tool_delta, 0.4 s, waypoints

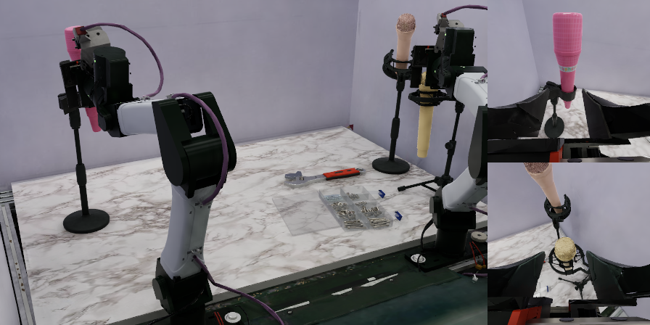R 471 352 1381, 6 8 100, 100 -1 -6, 84. L -335 313 1180, -49 -18 85, 87 -11 48, 68. Camera 671, 0 39 92, 100 0 0

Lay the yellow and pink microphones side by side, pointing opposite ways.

R489498519500500499499 L501501526498501500501
